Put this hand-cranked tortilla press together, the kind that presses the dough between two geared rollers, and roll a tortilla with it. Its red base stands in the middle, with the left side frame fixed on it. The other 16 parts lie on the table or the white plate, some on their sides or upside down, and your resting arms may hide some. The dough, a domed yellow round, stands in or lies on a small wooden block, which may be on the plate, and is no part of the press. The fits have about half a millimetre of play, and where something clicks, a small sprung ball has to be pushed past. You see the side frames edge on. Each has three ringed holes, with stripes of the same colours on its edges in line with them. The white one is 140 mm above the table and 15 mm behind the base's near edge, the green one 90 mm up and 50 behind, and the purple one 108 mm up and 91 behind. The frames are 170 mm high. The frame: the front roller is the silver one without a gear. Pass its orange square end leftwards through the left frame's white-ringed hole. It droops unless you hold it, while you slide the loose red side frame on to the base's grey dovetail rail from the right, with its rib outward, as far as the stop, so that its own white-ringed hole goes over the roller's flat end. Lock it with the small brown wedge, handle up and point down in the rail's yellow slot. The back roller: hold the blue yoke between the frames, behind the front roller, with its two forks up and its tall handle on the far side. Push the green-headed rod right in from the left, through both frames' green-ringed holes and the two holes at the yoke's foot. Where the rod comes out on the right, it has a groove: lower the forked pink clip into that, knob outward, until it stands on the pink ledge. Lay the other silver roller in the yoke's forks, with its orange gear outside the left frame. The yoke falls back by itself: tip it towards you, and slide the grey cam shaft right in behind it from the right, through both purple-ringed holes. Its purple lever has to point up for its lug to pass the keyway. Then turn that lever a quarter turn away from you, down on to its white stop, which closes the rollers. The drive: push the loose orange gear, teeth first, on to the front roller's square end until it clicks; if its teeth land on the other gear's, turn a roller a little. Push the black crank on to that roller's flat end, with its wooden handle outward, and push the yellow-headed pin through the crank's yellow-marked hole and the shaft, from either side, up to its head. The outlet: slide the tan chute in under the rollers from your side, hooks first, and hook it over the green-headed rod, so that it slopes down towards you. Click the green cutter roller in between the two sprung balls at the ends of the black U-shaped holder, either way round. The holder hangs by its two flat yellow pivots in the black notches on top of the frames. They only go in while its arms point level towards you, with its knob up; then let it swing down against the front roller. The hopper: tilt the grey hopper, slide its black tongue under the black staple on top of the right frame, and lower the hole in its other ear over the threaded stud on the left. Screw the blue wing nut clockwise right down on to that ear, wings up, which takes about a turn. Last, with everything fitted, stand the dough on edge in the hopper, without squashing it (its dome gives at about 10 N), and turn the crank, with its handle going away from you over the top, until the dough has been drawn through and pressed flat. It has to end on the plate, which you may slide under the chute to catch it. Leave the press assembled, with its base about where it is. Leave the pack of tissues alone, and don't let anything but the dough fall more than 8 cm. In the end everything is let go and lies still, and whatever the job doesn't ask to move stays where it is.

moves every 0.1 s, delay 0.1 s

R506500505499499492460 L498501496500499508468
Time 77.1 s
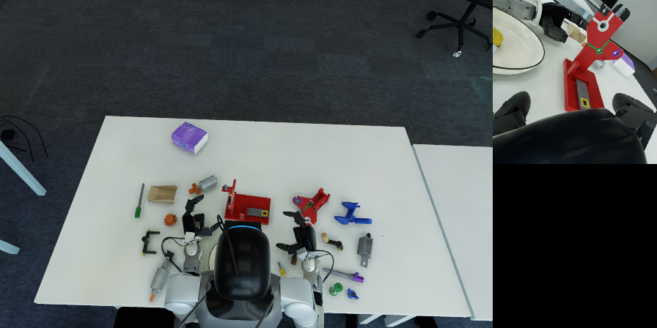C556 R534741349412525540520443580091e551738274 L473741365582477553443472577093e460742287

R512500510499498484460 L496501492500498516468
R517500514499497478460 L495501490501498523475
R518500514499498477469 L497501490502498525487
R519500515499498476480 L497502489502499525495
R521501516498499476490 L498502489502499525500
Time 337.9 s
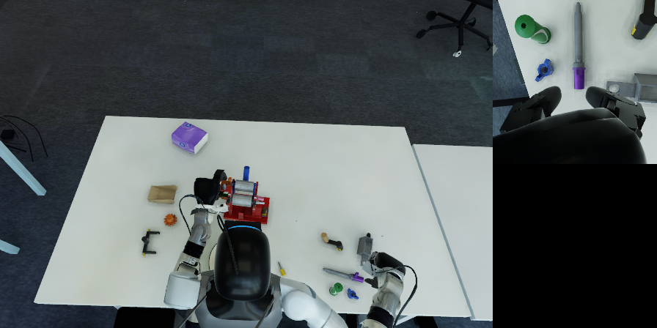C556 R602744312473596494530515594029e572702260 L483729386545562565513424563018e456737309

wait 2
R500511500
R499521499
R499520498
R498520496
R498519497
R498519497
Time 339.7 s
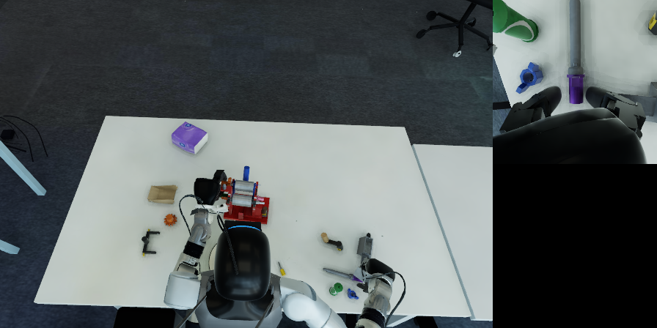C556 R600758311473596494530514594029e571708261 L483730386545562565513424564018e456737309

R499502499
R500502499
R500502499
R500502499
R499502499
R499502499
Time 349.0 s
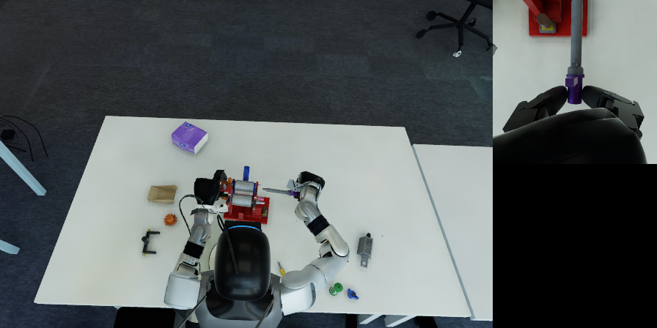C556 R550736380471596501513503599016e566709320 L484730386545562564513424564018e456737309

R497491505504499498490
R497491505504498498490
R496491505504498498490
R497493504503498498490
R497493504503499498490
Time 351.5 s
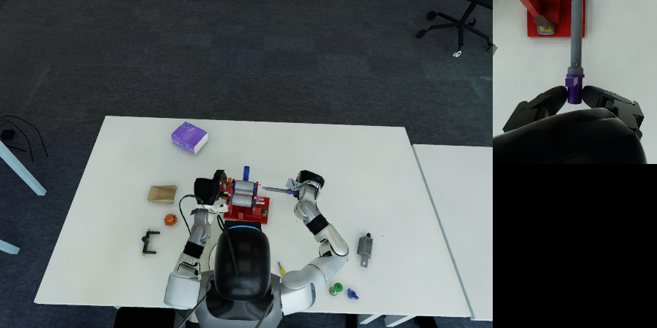C556 R550734381472596502512501599016e566708320 L484730386545562564513424564018e456737309

R499497501
R499499501
hold
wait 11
R499500500497500500490 L499499497500500499490
R498501500493500501490 L499498494500500498490
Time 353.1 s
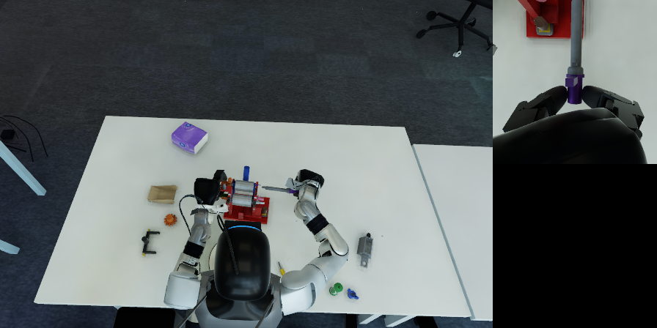C556 R549733381473596503512500599016e565708321 L484730385545562565513424564018e456737309

R498502499493500501490 L499498495
R499505497491500501490 L499498495
R498505497490500501490 L498498494
R497504498491499502490 L498498494
R499504497494500501490 L499498493
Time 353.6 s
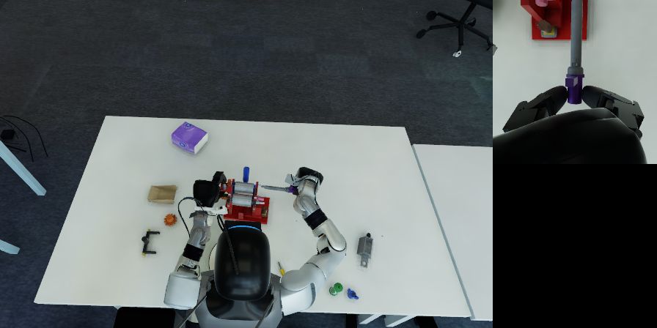C556 R548733382472596493511511599016e564706323 L483729383546561564512424564018e455738307

R499504497497500501490 L499498493
R499503498 L499499494
R499502498 L499499497
R498502498
R498502498
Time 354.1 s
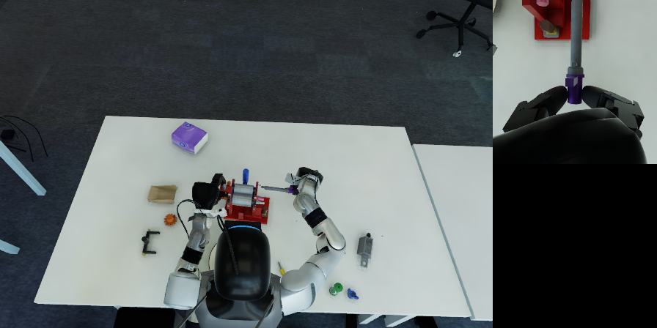C556 R549733381472596491511512599016e563705324 L483728381547561564512424564018e455738305

R499502498
R499502498
R499502498
R498502498
R499502498
R499502499
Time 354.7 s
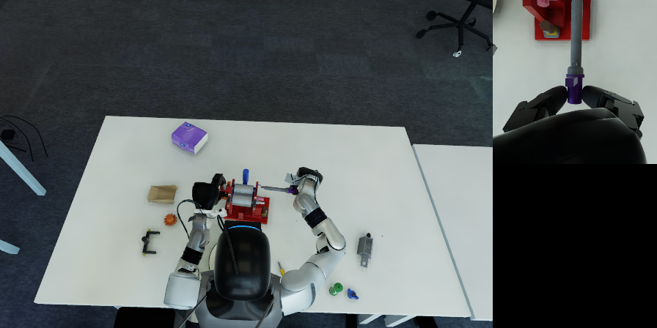C556 R548733381472596491511512599016e563705324 L483728381546561564512424564018e455738305

R499502499
R499502499
R499502499
R500502499
R500502499
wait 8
R495500500
R490500501
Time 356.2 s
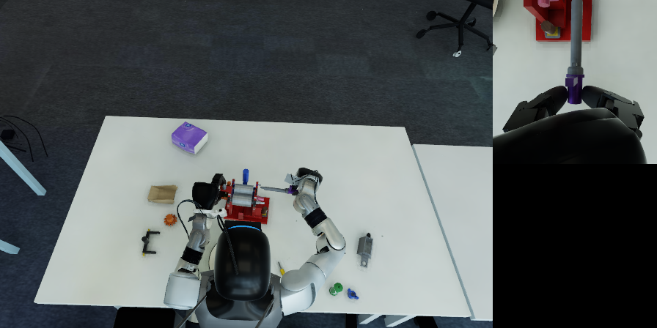C556 R548734381471595490511514598016e563706324 L483728381546561564512424564018e455738305

R487499501
R488497502
R491497503
R491497503
R491497503
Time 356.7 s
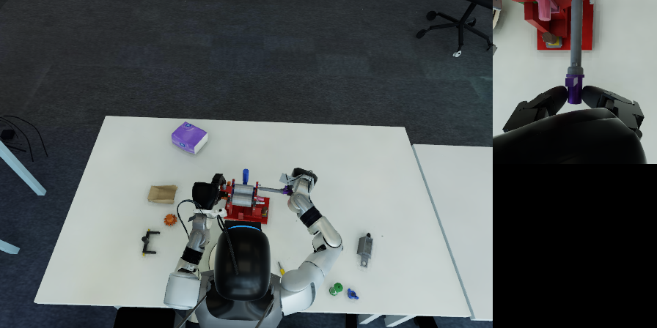C556 R543735381470595489511515598016e561706326 L483728381546561564512424564018e455738305

R492497502
R495497502
R498497502
R498497502
R499497502
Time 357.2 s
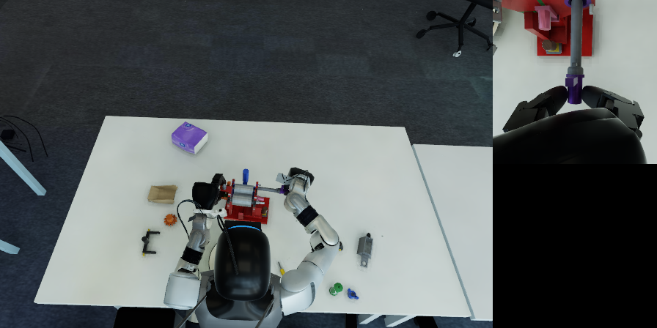C556 R541735382470595489511515598016e559706327 L483728381546561564512424564018e455738305

R499497502
R500497502
R500497502
R500497501
R500497501
R500497501
R500497501
R500497501
R500497501
R500498501
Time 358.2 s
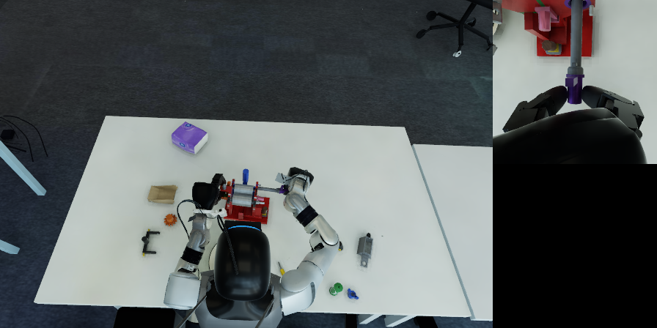C556 R541734382471595490511514598016e559706327 L483728381546561564512424564018e455738305

hold
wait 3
R493499502
R487500502
R482501502
R483502502
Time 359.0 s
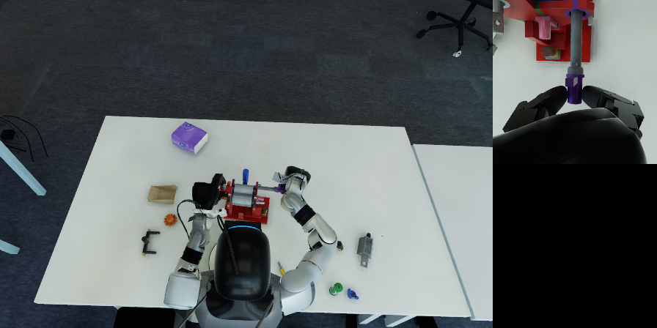C556 R537734382471595491510513599016e557706328 L483728381546561564512424564018e455738305

R484501502
R485501502499501500490
R489501501
R491502501
R493502501
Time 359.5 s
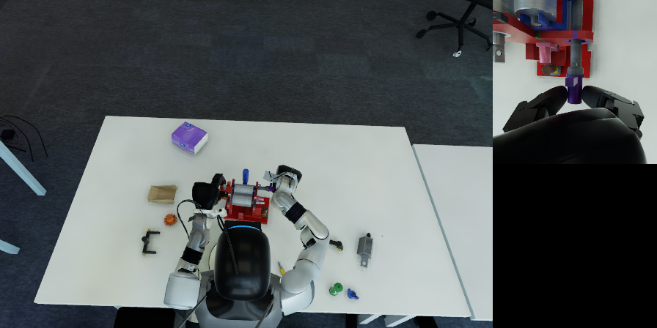C556 R531734383471595490511514598016e552706331 L483728381546561564512424564018e455738305

R491501501
R492501502
R494501501
R496501501
R497501501
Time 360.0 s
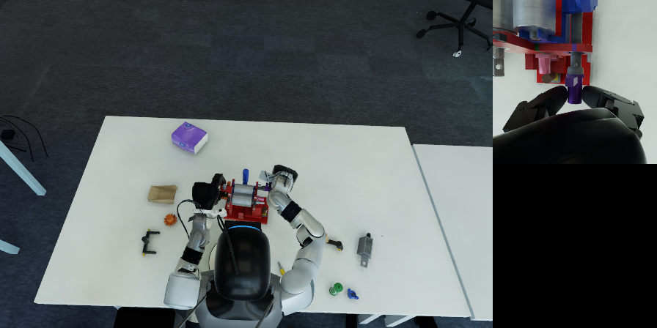C556 R527734384470595490511514598016e549706332 L483728381546561564512424564018e455738305

R496501501
R495501500
R497500501
hold
hold
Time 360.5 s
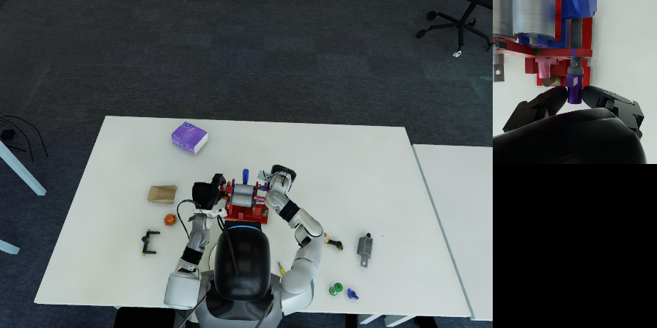C556 R526734384470595490511514598016e549706332 L483728381546561564512424564018e455738305

hold
hold
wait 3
R498500500
R497499500
R495500500
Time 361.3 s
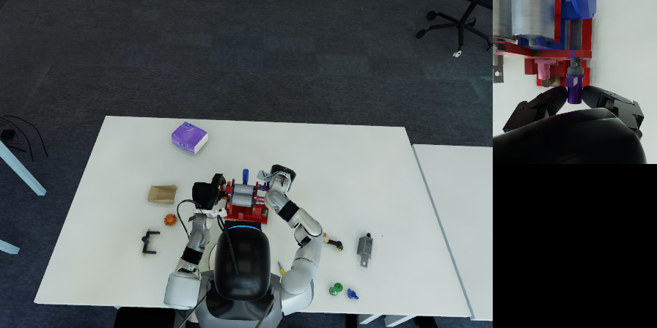C556 R525734384471595490511514598016e548706333 L483728381546561564512424564018e455738305

R496500500
R496501500
R496501500
R496501501
R496501502
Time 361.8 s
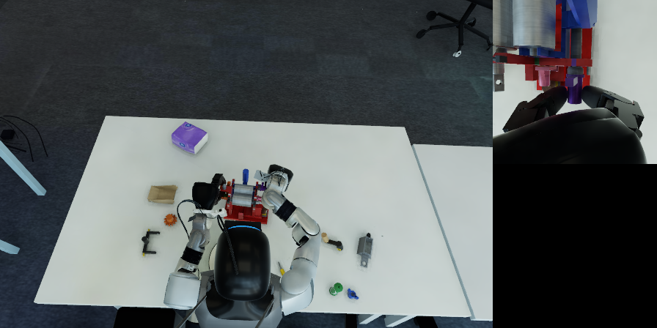C556 R523734384471595490511514598016e546706333 L483728381546561564512424564018e455738305

R496500501
R496500501
R494499500
R493499500
R494500500
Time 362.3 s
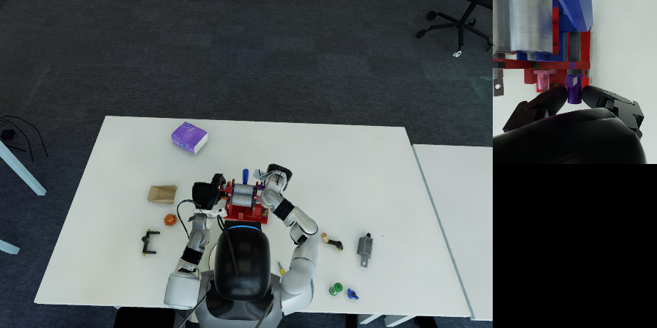C556 R523734385471595490513514598016e545705334 L483728381546561564512424564018e455738305

R495500500
R495500499
R495500500
R495500500
R495500500
R495500499
R495500499
R495500499
R494500499
R494500499
R494500499
R494500499
R495500499
R495500499
R496500499500498501490
R498500499
R500500499500499502490
R503500499
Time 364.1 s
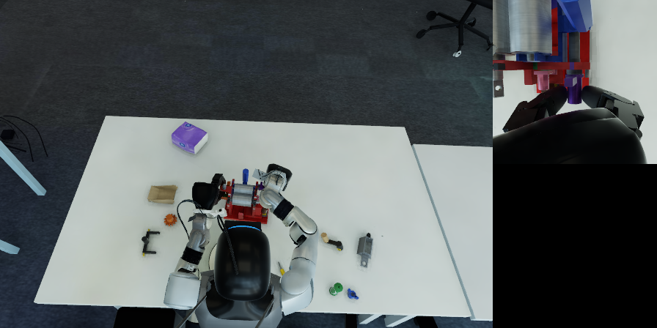C556 R523734385471595490513514598016e545705334 L483728381546561564512424564018e455738305

R502500499
R502500499
R500501499
R498500499
R497500499
R497501498
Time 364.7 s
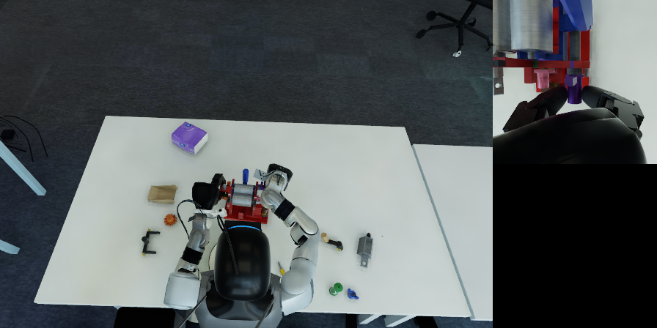C556 R523734385470595490512514598016e545706333 L483728381546561564512424564018e455738305

R496501499
R495501499
R495501500
R494501501
R493501501
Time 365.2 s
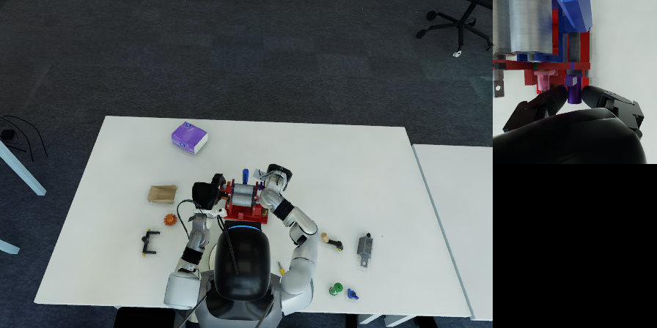C556 R523734385470595490514514598016e545706334 L483728381546561564512424564018e455738305

R493500501
R494500500
R494500499
R494500499
R494500499
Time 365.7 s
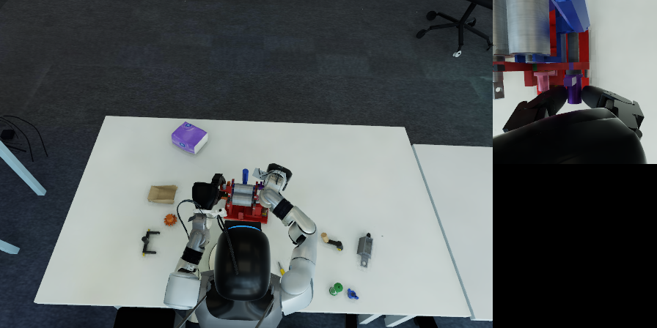C556 R523734385469595491515515598016e544706334 L483728381546561565512424564018e455738305

R494500499
R494500499
R494500499
R495501498
R498501498
R498501499
R498501499
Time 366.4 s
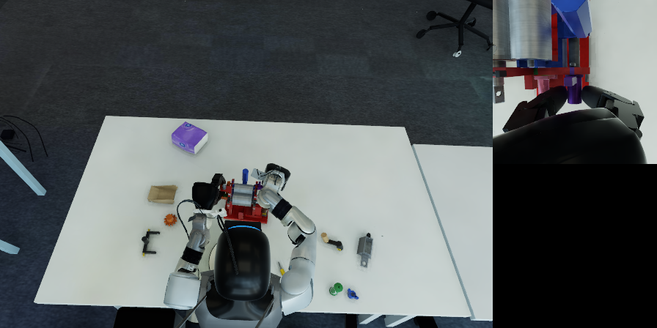C556 R521734385470595491513513598016e543706334 L483728381546561565512424564018e455738305

R498501499
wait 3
R499501499499499501526
R499501499499499501526 L500500500500499500490
R499501499499499501518
R504500500499503501514
R505501500500503500510
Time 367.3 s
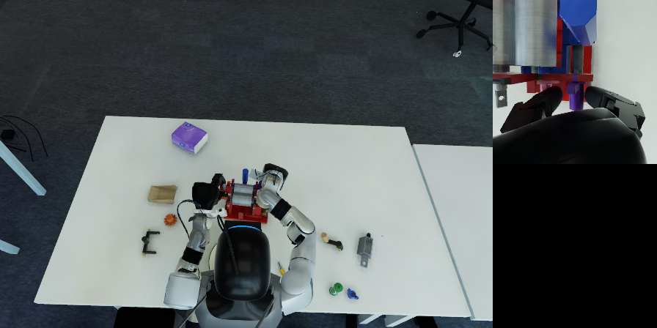C556 R519734385469595489510514599028e543706334 L483728381546561565512424564018e455738305

R505501500500503500508
R505501500500503500507
R506501501500503500506
R506501501500502500506
R506501501500502500506
R506501501500503500505
